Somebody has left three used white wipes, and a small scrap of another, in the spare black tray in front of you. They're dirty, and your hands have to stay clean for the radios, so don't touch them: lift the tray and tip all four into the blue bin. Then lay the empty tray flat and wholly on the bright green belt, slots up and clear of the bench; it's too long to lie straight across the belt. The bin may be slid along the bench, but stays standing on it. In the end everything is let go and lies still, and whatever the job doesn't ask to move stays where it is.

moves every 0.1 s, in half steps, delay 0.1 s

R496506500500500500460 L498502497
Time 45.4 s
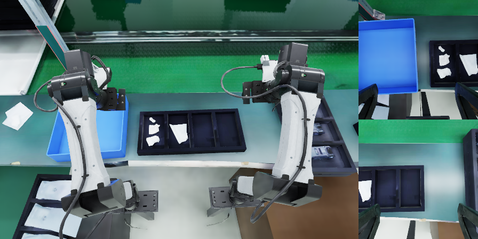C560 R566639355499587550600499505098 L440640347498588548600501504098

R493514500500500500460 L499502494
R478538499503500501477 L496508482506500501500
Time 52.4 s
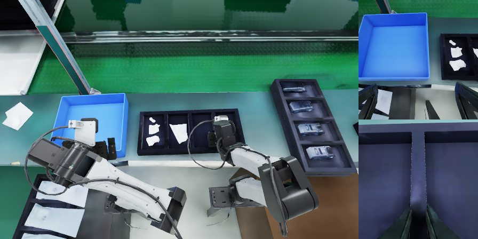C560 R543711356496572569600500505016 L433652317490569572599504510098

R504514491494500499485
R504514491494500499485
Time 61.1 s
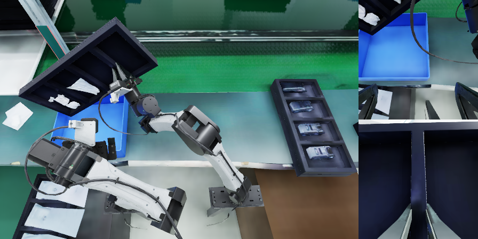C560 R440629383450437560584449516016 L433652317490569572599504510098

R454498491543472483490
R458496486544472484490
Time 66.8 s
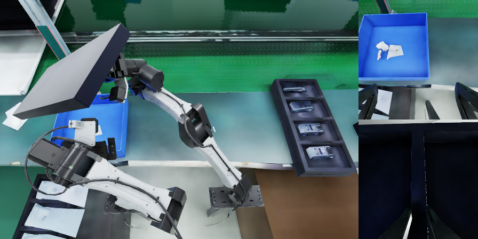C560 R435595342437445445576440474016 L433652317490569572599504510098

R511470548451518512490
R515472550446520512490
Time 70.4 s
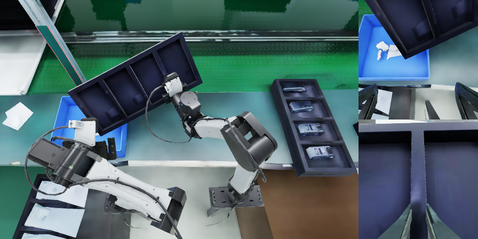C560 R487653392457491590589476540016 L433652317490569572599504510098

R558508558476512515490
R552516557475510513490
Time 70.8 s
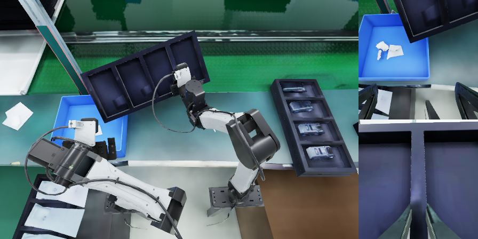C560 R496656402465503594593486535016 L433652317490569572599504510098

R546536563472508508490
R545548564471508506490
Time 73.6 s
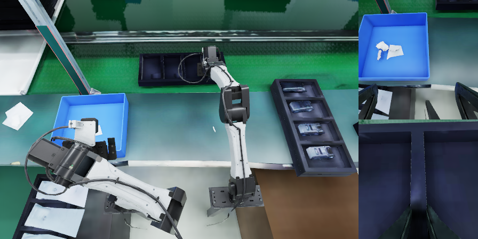C560 R534707451495573568600501507016 L433652317490569572599504510098

R518554498492504495490
R518554496492504495490
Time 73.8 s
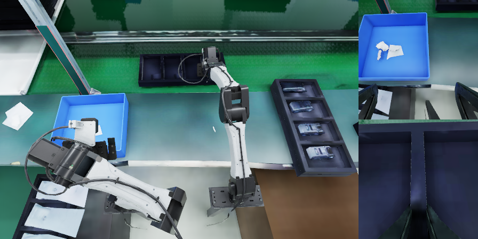C560 R534709451495573568600501506016 L433652317490569572599504510098

R517554497495504496490
R516556495495504496490
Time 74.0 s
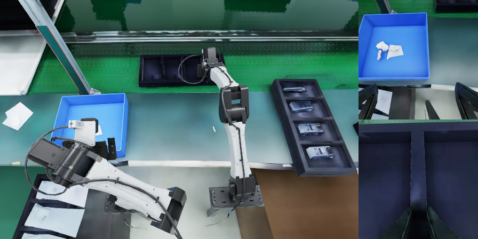C560 R534709452495573568600501506016 L433652317490569572599504510098

R517560489492504495490
R518566484487504494490
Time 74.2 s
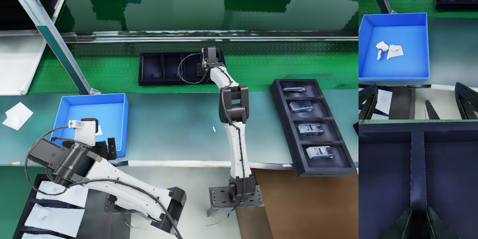C560 R534708453494571570600502506016 L433652317490569572599504510098

R519568481485504495490
R517568482487504494490
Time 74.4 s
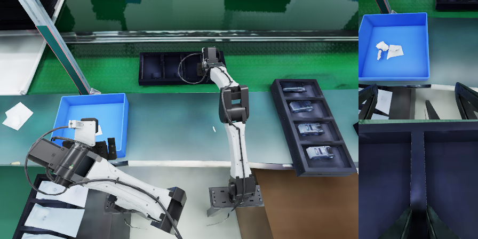C560 R534708453495571571600502506016 L433652317490569572599504510098

R517566482487504494490
R517566482487504494490
R517566482487504494490
R517566482487502494490
R517566482485502495490
R517566482485502495490
R517566482487504494490
R517562485488504496490
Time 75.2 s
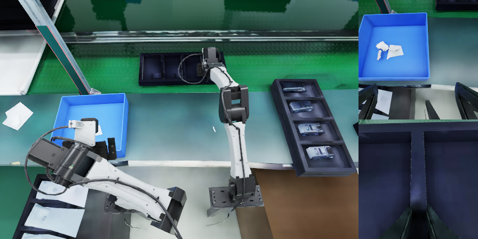C560 R534709453495571570600501506016 L433652317490569572599504510098

R518562484488504496490
R517560485488504496490
R517560485488502496490
R517560485488502496490
R518560484487504494490
R517562485489504493490
R517560485490502495490
R517560485488502496490
R517562485487502494490
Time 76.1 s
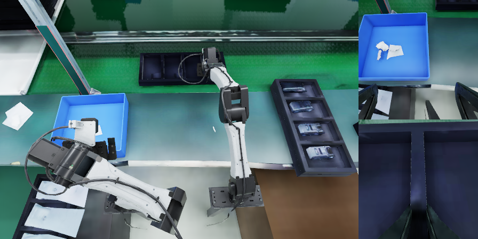C560 R534709453495571570600502506016 L433652317490569572599504510098

R518562484487502494490
R518562484487504494490
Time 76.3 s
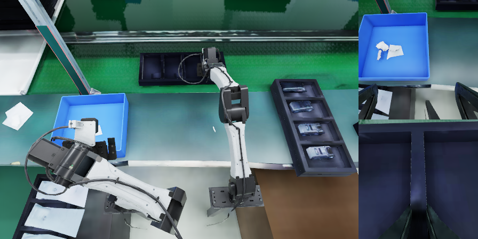C560 R534709453495571570600502506016 L433652317490569572599504510098

R517560485489502493490
R517560485489502493490
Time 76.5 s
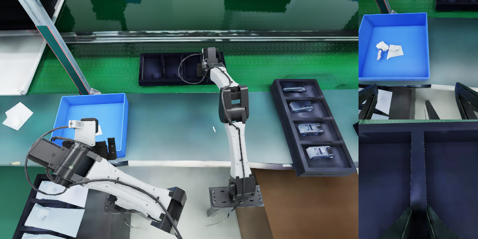C560 R534709453495571570600502506016 L433652317490569572599504510098

R517566485488502496490
R517572485488502496490
R517578485487502494490
R518582484487504494490
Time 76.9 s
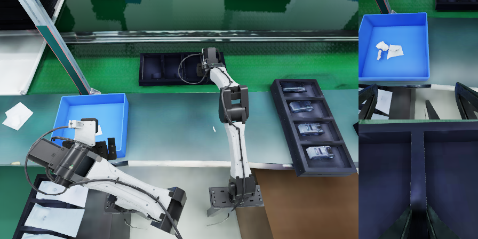C560 R534709453495571570600502506016 L433652317490569572599504510098

R517580482487502494490
R517574482488502496490
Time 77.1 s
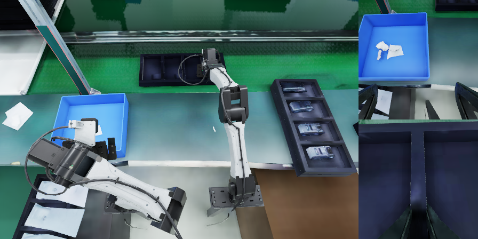C560 R534711453495571570600501506016 L433652317490569572599504510098

R517570482487502494540
R518572479487502494540
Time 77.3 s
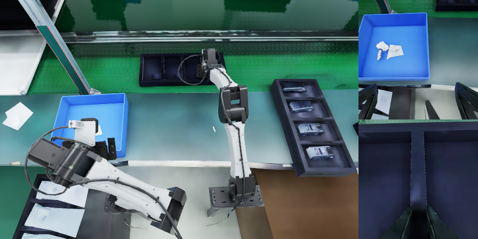C560 R534711453495571571600502506021 L433652317490569572599504510098

R518572479487502494537
R519574477484502493510
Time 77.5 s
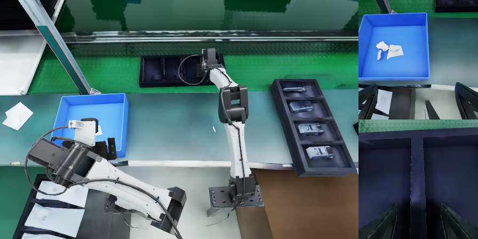C560 R534710454495570571600502505056 L433652317490569572599504510098

R519578474483502492505
R519578474483502492500
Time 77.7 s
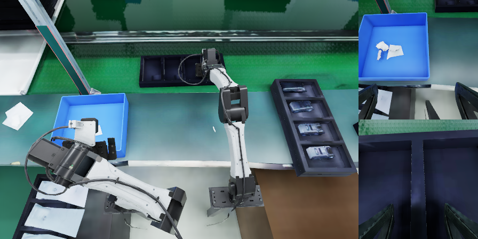C560 R534710454495569572600502505063 L433652317490569572599504510098

R519578474483502492500
R516578473481502493500
R517570471481502493500
R517562471484500493500
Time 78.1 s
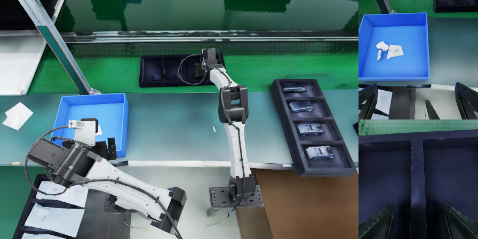C560 R534710454495570572600502505063 L433652317490569572599504510098

R517528459484500493500
R517496447484500493500
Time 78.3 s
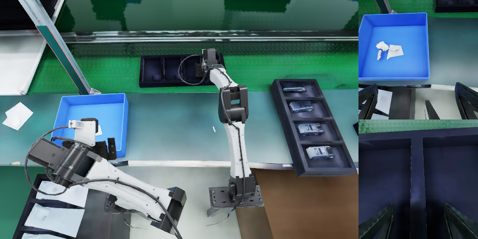C560 R534711453495570571600502505063 L433652317490569572599504510098

R519450432489500493500
R517418426493500493500
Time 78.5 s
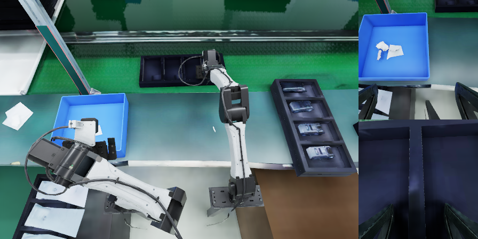C560 R535710450495573568600502505063 L433652317490569572599504510098

R514408413496500493500
R512418405496500493500
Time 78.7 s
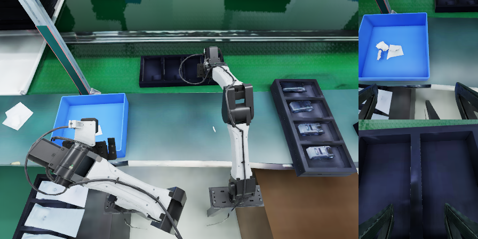C560 R536701445495573568600502505063 L433652317490569572599504510098

R513446400491502494500
R513468400489502493500
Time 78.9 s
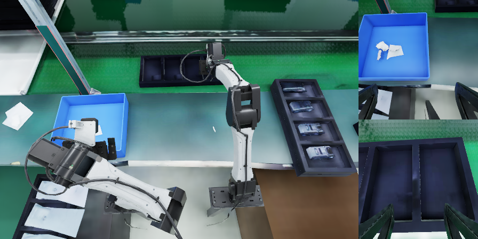C560 R537690439495571570600503505063 L433652317490569572599504510098

R510496421489500493500
R505512440488500491500
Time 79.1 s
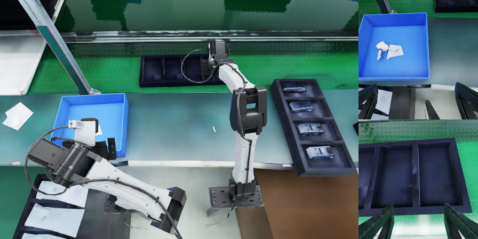C560 R537684433495571570600503504063 L433652317490569572599504510098

R503530460488500491500
R502540468488500491500
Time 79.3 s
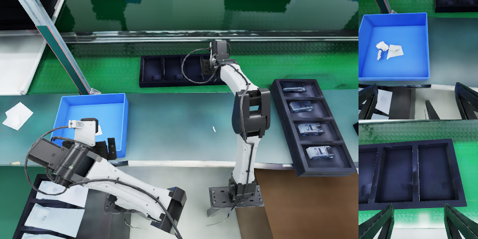C560 R538681430495571570600503504063 L433652317490569572599504510098

R502542473488500491500
R501538476489498490500
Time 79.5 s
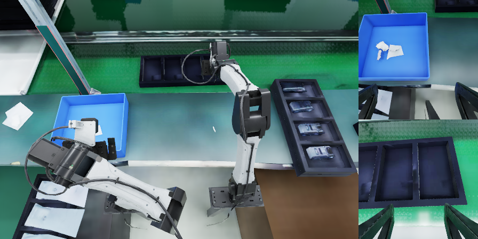C560 R538682430495571570600503504063 L433652317490569572599504510098

R501536476489498490500
R501534476489498490500
R501536476489498490500
R501536476489498490500
R501536476489498490500
R501536476489498490500
R501536476489498490500
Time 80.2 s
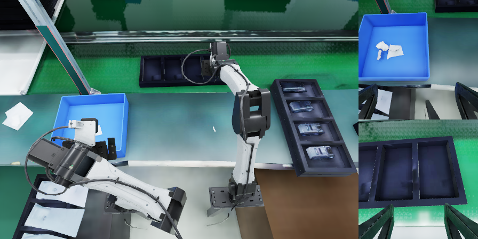C560 R538683429495572569600503504063 L433652317490569572599504510098

R502528480492498491500
R503516489496500493500
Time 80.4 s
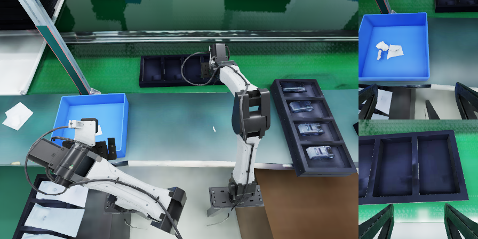C560 R538685427496574567600502504063 L433652317490569572599504510098

R504504495
R502500496
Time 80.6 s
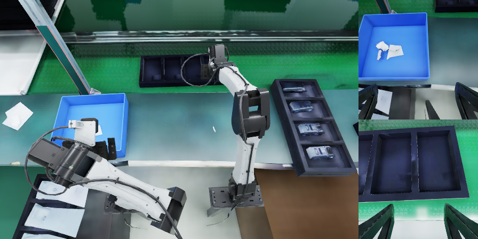C560 R538687427497575567600501503063 L433652317490569572599504510098

R502502496
R502500496
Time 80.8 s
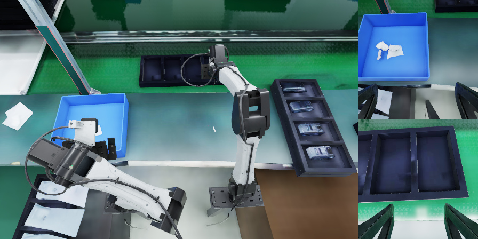C560 R538687427497575567600501503063 L433652317490569572599504510098

hold
hold
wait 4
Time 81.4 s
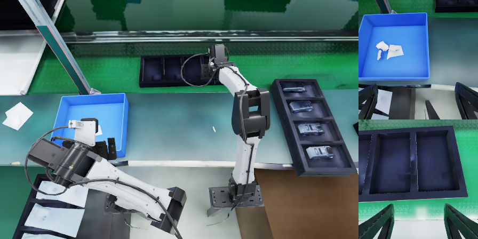C560 R538686426498575567600500503063 L433652317490569572599504510098

hold
hold
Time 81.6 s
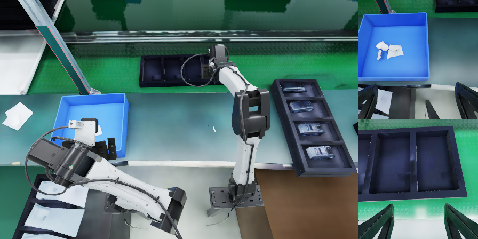C560 R538686426498575567600500503063 L433652317490569572599504510098

hold
hold
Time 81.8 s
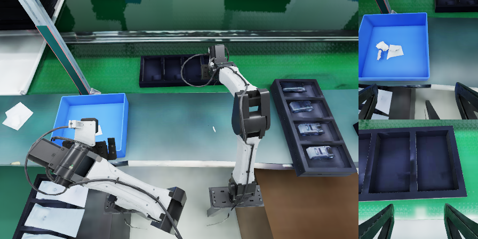C560 R538686426498575566600500504063 L433652317490569572599504510098

hold
hold
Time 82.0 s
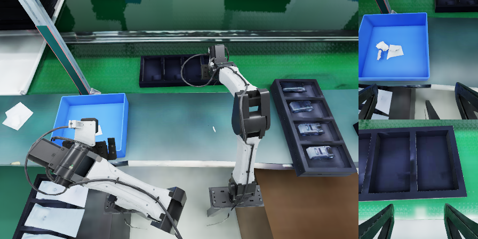C560 R538686426498575566600500504063 L433652317490569572599504510098

hold
hold
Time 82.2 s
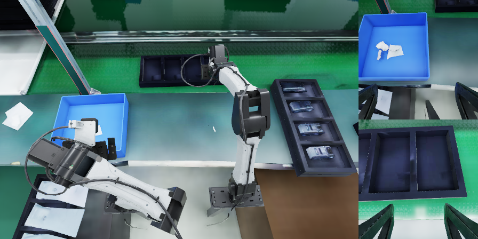C560 R538686426498575566600500504063 L433652317490569572599504510098

hold
hold
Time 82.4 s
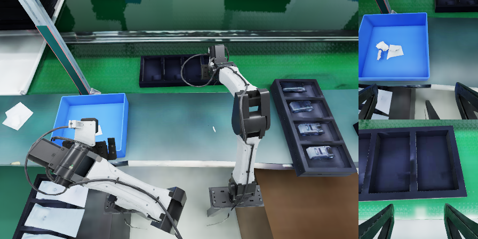C560 R538686426498575566600500504063 L433652317490569572599504510098

hold
hold
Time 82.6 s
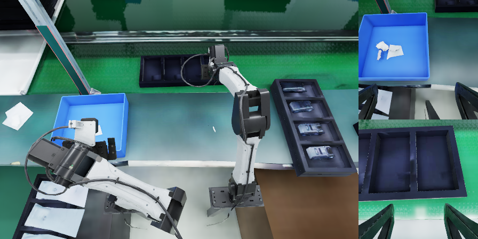C560 R538686426498575566600500504063 L433652317490569572599504510098

hold
hold
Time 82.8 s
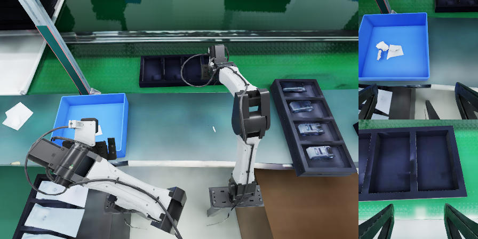C560 R538686426498575566600500504063 L433652317490569572599504510098

done
